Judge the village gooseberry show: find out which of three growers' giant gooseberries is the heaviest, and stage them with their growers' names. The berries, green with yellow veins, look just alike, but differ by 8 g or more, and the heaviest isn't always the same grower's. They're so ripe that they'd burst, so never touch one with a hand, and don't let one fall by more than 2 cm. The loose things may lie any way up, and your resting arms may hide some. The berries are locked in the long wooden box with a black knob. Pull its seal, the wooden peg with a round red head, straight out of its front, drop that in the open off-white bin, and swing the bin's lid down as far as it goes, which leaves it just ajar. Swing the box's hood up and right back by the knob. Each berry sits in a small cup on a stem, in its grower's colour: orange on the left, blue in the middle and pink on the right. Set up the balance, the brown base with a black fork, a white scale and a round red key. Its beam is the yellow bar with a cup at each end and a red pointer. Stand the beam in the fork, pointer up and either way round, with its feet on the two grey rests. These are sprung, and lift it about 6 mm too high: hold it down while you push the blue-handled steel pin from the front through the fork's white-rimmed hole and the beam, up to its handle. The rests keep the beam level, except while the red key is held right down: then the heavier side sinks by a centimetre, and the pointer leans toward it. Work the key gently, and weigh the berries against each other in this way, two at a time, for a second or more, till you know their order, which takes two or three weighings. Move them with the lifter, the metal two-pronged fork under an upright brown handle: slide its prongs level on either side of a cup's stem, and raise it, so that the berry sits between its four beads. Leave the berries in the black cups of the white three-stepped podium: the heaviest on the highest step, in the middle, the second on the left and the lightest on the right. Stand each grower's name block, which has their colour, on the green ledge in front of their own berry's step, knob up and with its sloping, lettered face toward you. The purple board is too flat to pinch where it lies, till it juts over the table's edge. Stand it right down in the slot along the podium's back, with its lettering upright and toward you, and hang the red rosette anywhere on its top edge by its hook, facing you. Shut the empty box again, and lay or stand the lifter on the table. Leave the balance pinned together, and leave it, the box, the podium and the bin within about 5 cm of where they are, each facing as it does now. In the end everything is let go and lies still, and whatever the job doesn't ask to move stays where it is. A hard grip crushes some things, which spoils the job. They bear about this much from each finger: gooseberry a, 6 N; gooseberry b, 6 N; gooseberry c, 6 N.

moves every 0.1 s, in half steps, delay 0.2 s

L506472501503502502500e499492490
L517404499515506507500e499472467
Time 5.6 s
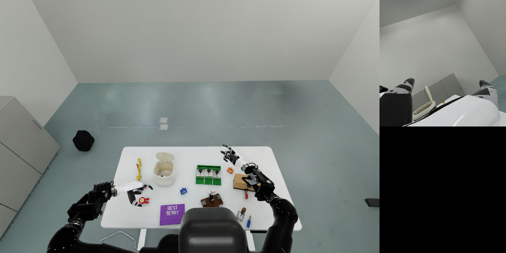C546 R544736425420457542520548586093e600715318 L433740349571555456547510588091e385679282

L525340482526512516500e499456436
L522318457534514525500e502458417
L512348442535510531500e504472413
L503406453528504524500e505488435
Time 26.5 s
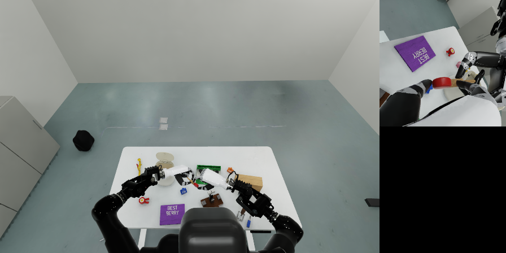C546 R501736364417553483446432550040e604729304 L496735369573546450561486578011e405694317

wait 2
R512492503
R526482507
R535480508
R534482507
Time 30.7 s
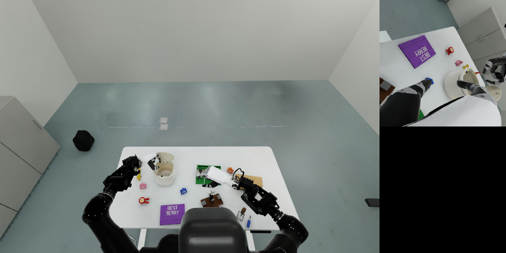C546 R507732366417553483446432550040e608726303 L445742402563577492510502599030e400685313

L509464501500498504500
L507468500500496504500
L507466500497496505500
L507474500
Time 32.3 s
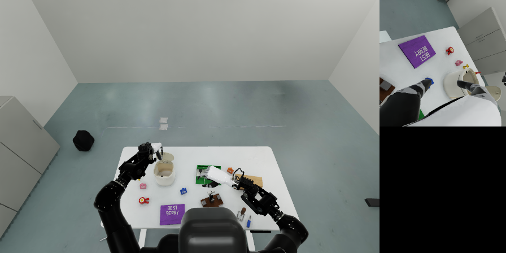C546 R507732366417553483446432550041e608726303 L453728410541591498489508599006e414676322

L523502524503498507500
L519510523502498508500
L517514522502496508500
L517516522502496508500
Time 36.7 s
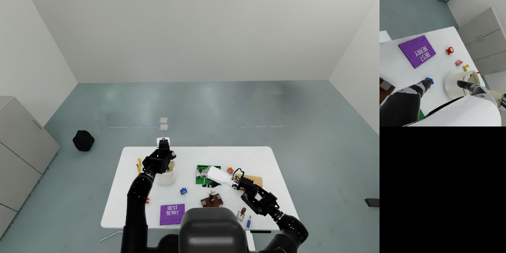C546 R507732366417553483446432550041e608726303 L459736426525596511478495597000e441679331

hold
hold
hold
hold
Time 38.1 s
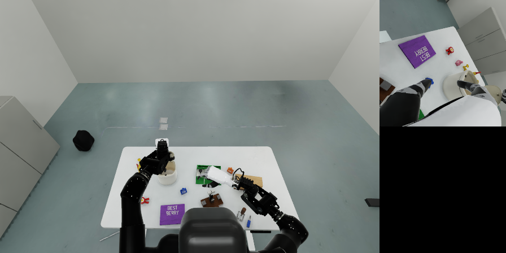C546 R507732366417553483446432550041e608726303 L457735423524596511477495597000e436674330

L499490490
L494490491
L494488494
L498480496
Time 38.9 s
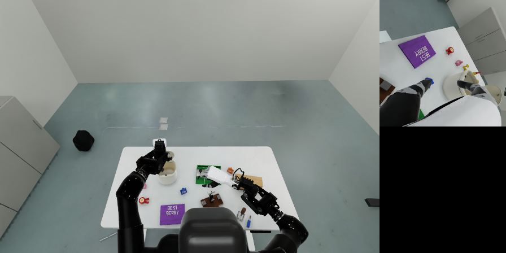C546 R507732366417553483446432550041e608726303 L456729420525596511477495597000e435668327

L503486499
L501494498
hold
hold
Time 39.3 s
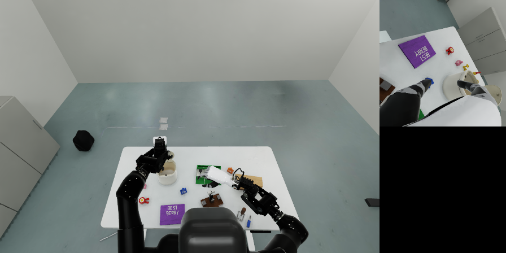C546 R507732366417553483446432550041e608726303 L456726420525596511478494597000e436666327

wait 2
L497500501501504503500
L496500502501508503500
L491502506502514508500
L486502508502520513500
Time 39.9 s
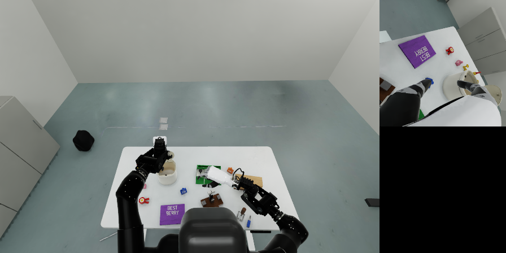C546 R507732366417553483446432550041e608726303 L456726421524596511480494598000e436665327

L485504509501526514500
L481502512501530517500
L479504511503530518500
L479504511503528518500
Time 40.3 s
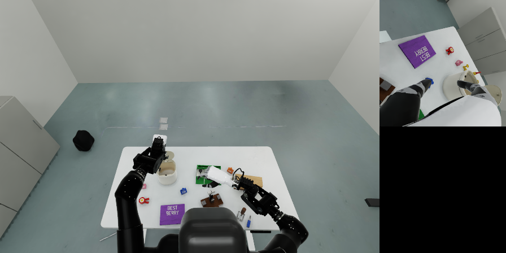C546 R507732366417553483446432550041e608726303 L454726422516598509497491600000e435665326

L481504512501530517500
L481504512501530517500
L481506512503530518500
L483506513503530518500
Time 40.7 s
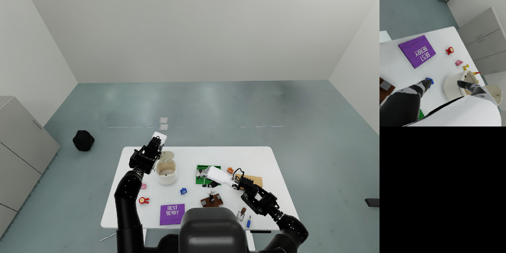C546 R507732366417553483446432550041e608726303 L450726425503600509524491597000e434667327

L483506513501530517500
L484506511501530517500
L490506505501516510500
L492510505500512507500
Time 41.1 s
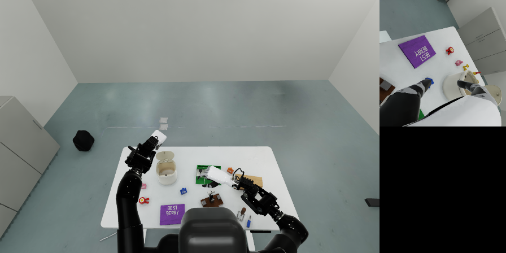C546 R507732366417553483446432550041e608726303 L446726427492599511546494588000e434670328

L491514506500518512500
L492514505499512509500
L497516501500506504500
L499516502
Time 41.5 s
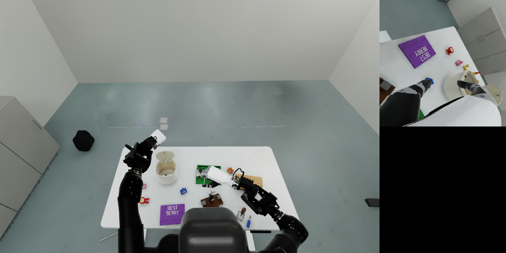C546 R507732366417553483446432550041e608726303 L445728428487598513554496584000e434673329

L498520499499504502500
L498518499
L498516499
L498512499501502503500
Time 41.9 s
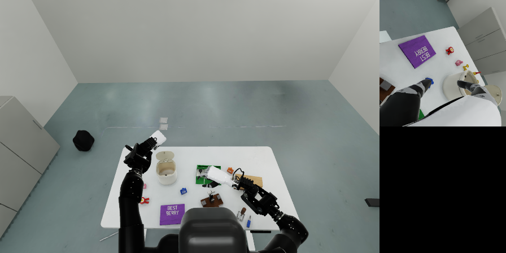C546 R507732366417553483446432550041e608726303 L444730429487598513556496582000e435675329

L501512498
L500510500
L497508501
L500512500
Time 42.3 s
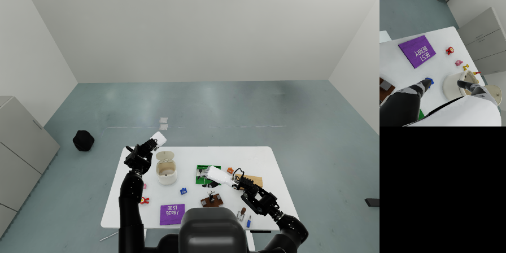C546 R507732366417553483446432550041e608726303 L444732429486598514557497582000e434675330

L501512498
L501512498
L501512498
L498512499
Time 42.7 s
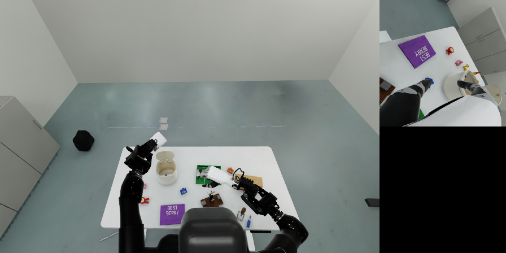C546 R507732366417553483446432550041e608726303 L444734429486598514557497582000e434676330

L500512500
L500512500
L501510498
L501506498
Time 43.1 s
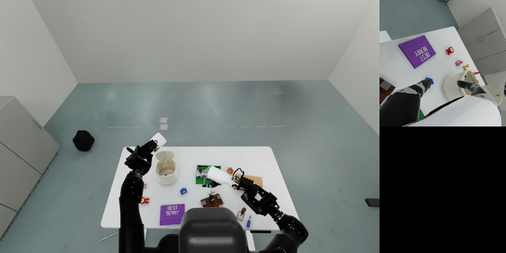C546 R507732366417553483446432550041e608726303 L444735429485598514557497582000e434677330

L500504500
hold
hold
L504504498
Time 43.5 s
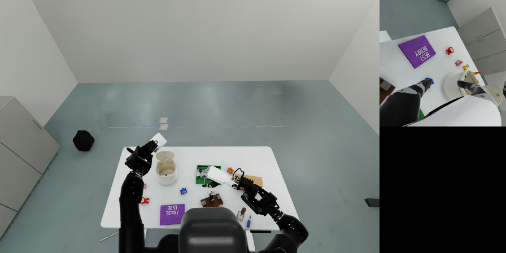C546 R507732366417553483446432550041e608726303 L444736429485598514557497582000e434677330

hold
hold
hold
hold
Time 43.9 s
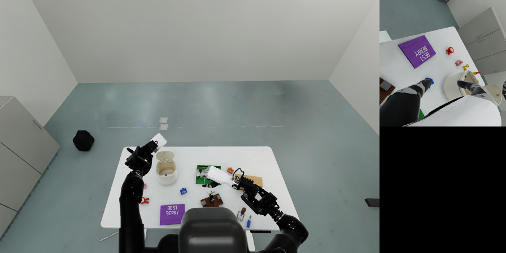C546 R507732366417553483446432550041e608726303 L444736429485598514557497582000e434677330

L501502498
L502506497
L503510488
L503510480
L502504473
L502500471
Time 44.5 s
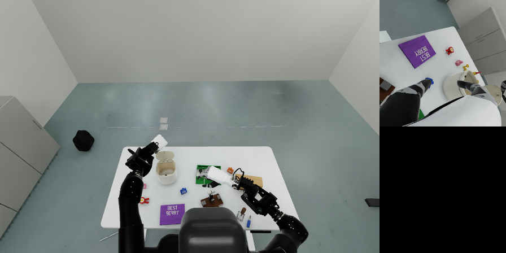C546 R507732366417553483446432550041e608726303 L445738426485598514557497582000e433674329

L501502468
L501502475
L501502475
L503502472
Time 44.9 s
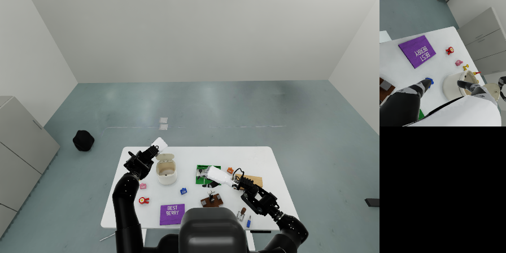C546 R507732366417553483446432550041e608726303 L446738422485598514557497582000e430669327

L503502469
L503500472
L500498481
L502502482
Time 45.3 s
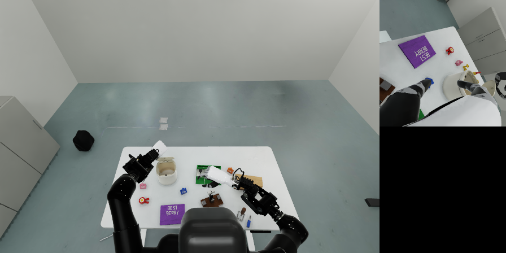C546 R507732366417553483446432550041e608726303 L447739416485598514557497582000e428665324

L502508478
L502512473
L502510473
L502506482
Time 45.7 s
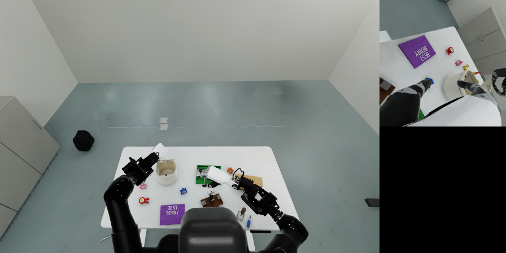C546 R507732366417553483446432550041e608726303 L448741412485598514557497582000e427662323

L503508483
L503514480
L502518478
L503516480
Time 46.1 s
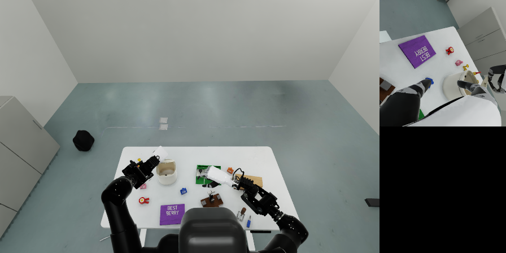C546 R507732366417553483446432550041e608726303 L448743408485598514557497582000e426661322

L502512485
L501512487
L501514487
L501516487
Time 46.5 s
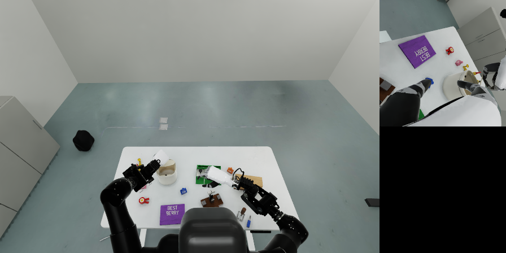C546 R507732366417553483446432550041e608726303 L449746404485598514557497582000e425661321

L500516488
L500514488
L499512490
L500512493
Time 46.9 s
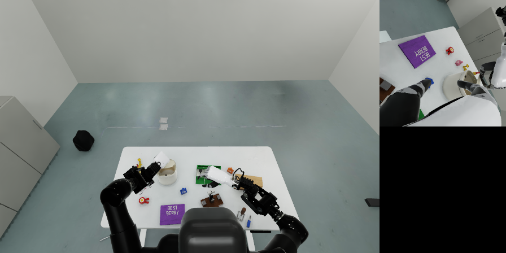C546 R507732366417553483446432550041e608726303 L450748402486598514557497582000e425661321

L500512493
L500512493
L500512493
L500512493
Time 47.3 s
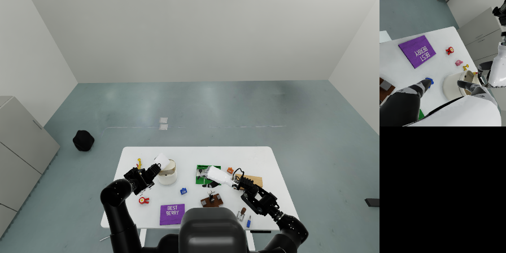C546 R507732366417553483446432550041e608726303 L450750401486598514557497582000e425662322

L500512493
L500508496
L500508496
L500510496
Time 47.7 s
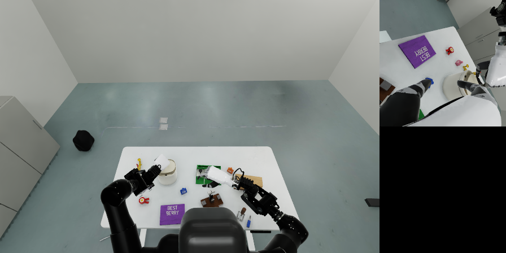C546 R507732366417553483446432550042e608726303 L450752400486598514557497582000e425662322

L499512494
L499512494
L500510493
L501510494
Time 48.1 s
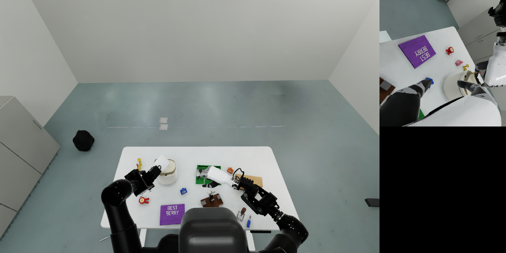C546 R507732366417553483446432550042e608726303 L450753400486598514557497582000e425663322

L500510496
L499508497
L499504497
hold
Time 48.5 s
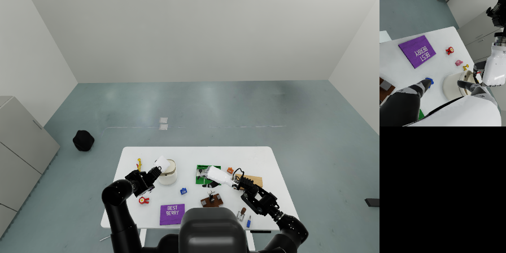C546 R507732366417553483446432550042e608726303 L450754399486598514557497582000e425663323

hold
L499504497
L498506499
L498508499
L500506500
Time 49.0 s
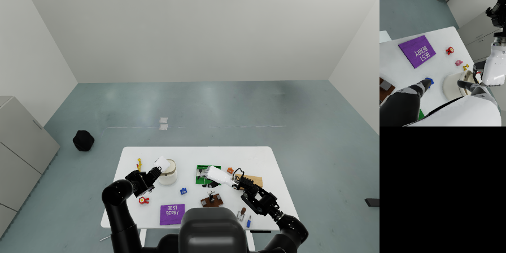C546 R507732366417553483446432550042e608726303 L450755399486598514557497582000e425664323

hold
hold
hold
hold
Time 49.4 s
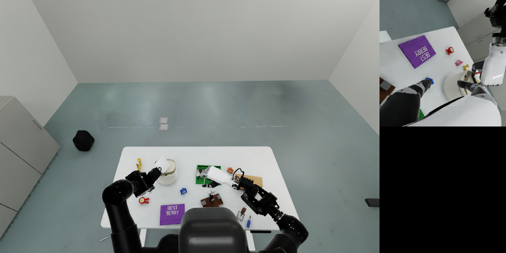C546 R507732366417553483446432550042e608726303 L450756399485598514557497582000e425664323

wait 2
R524522507506500483500e513486498
R575558523515502453500e530458497
R593562531515504448500e534450495
R557530521507502474500e518472497
R516508505501500494500
hold
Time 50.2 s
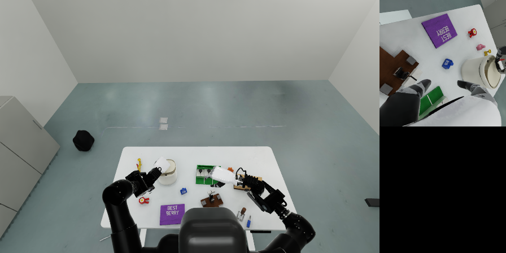C546 R520742370434574488430445545042e612720302 L450756399485598514557497582000e425664323

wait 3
L500496500
L500490500
L500478496
L501472491499502502500
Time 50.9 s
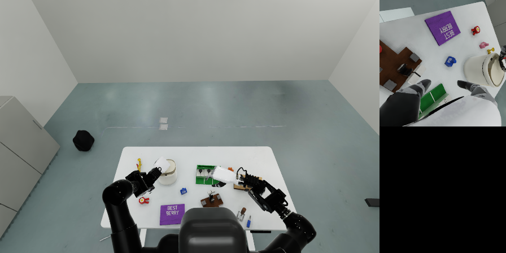C546 R520742370434575489430445545042e612719302 L450755399485598514557497582000e425663323

L500474493
L501480487497502505500
L502486478496504510500
L506484475498506511500
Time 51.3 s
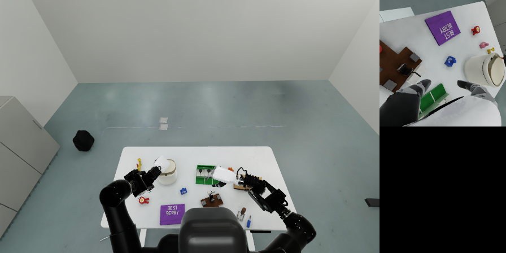C546 R520742370434575489430445545042e612719302 L450751397483598513558499581000e425660321

L504486479498506508500
L506492478498506511500
L505500473497506512500
L509502470497508512500
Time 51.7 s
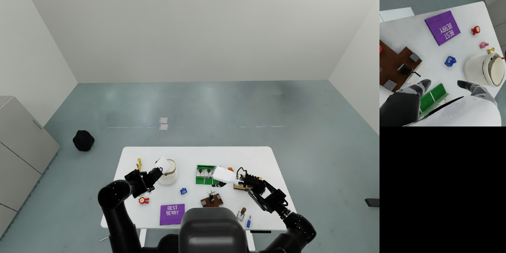C546 R520742370434575489430445545042e612719302 L450749392477596512561505579000e426656319

L506502471498508511500
L506502471498508511500
L503502480498504508500
L506504483499504509500
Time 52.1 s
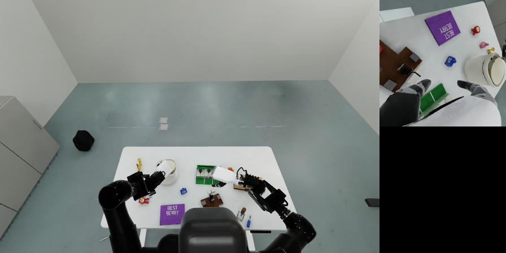C546 R520742370434575489430445545042e612719302 L452750386470594512565511575000e428654318

L506510478500506512500
L510514473498508515500
L508512472499508516500
L508510475500508512500
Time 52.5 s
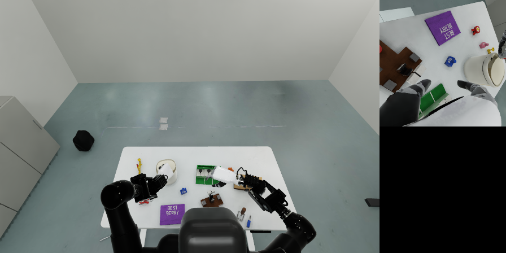C546 R520742370434575489430445545042e612719302 L453752382463592513566517573000e431653318

L511514478499510513500
L514518485501510517500
L518522483501510517500
L516522482502510515500
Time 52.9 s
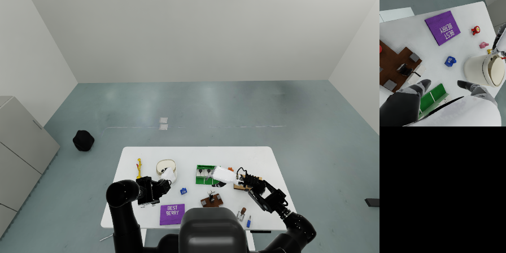C546 R520742370434575489430445545042e612719302 L455754379455587517569522569000e437653319

L516522489502510515500
L518524497503508514500
L521524504503508514500
L520524503503508514500
